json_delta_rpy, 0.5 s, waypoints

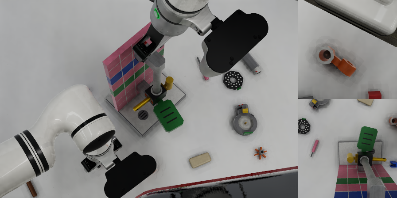R 400 3 283, 21 15 -97, -57 82 0, 35. L 273 129 41, 6 4 -100, -50 87 0, 31. Camera 100 55 831, 35 -6 -93, -16 -99 0

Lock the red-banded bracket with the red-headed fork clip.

{"right": {"position": {"x": 0.0, "y": 0.2, "z": -0.1}, "rotation": {"roll": -0.1, "pitch": 0.0, "yaw": 0.0}, "grip": 0.57}, "left": {"position": {"x": -0.6, "y": -1.3, "z": -26.0}, "rotation": {"roll": -0.1, "pitch": 0.1, "yaw": -0.2}, "grip": 0.53}}
